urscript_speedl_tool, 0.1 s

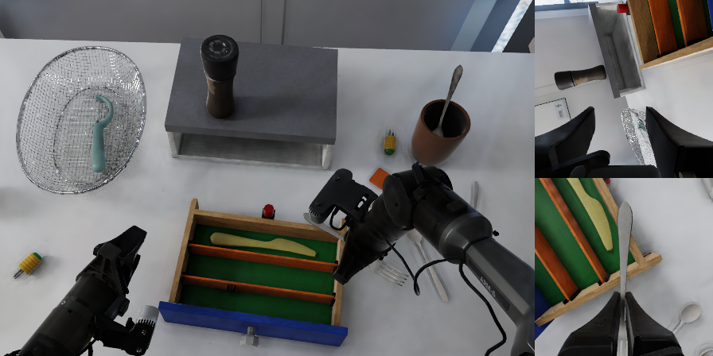R 153 772 313, -14 98 11, 60 -1 80, 6. L -165 717 283, 38 33 87, -29 93 -23, 54. Camera 861, 2 87 48, 100 -3 0

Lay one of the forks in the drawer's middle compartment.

speedl(in_tool([0.106, -0.089, -0.002, 0.07, -0.03, -0.48]), a=5) # right
rq_move(255) # right
speedl(in_tool([0.000, 0.000, 0.000, 0.00, 0.00, 0.00]), a=5) # left
rq_move(116) # left
